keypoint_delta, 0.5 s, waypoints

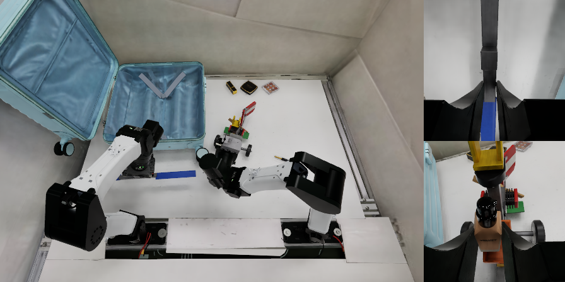R 61 725 424, 28 6 96, 95 12 -28, 28. L -243 760 306, -36 93 -1, -7 -1 100, 16. Camera 850, -1 86 51, 100 1 0

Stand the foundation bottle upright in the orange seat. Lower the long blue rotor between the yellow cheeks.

R505495496522511492469500508 L500500500502501484499500516
